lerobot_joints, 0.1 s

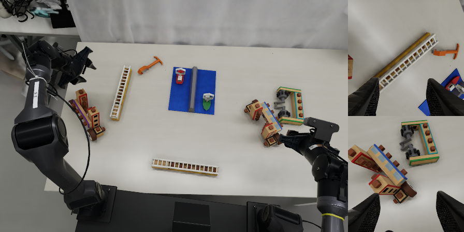R joints -14 53 -38 4 40 -6, 249 -351 230, 63 -11 -77, -17 -99 0, 62. L joints 22 107 -89 -23 65 -23, 417 388 202, 35 -23 -91, 72 -56 42, 52. Camera -38 35 950, 39 3 -92, 11 -99 2
{"right_j1.pos": -13.6, "right_j2.pos": 53.2, "right_j3.pos": -37.5, "right_j4.pos": 4.1, "right_j5.pos": 40.0, "right_j6.pos": -6.3, "right_grip.pos": 62, "left_j1.pos": 22.2, "left_j2.pos": 106.6, "left_j3.pos": -89.4, "left_j4.pos": -22.8, "left_j5.pos": 65.1, "left_j6.pos": -22.8, "left_grip.pos": 52}

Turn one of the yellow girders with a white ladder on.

{"right_j1.pos": -13.6, "right_j2.pos": 53.2, "right_j3.pos": -37.5, "right_j4.pos": 4.1, "right_j5.pos": 40.0, "right_j6.pos": -6.3, "right_grip.pos": 63, "left_j1.pos": 17.1, "left_j2.pos": 109.4, "left_j3.pos": -94.4, "left_j4.pos": -17.0, "left_j5.pos": 65.5, "left_j6.pos": -17.2, "left_grip.pos": 52}
